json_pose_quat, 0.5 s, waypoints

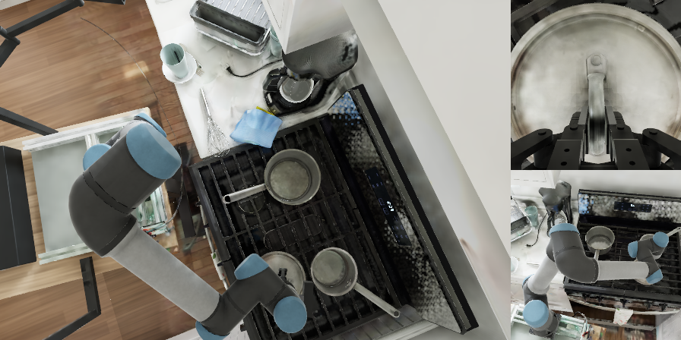R 446 -512 113, -1 1 -100, -33 -94 0, 11. Camera 427 -270 1092, 4 15 -99, 97 -25 0
{"arm": {"position": [0.446, -0.512, 0.113], "rotation": [0.003, -0.986, 0.167, 0.003], "gripper": 0.011}}

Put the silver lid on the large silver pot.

{"arm": {"position": [0.446, -0.513, 0.160], "rotation": [-0.002, -0.986, 0.167, 0.000], "gripper": 0.000}}
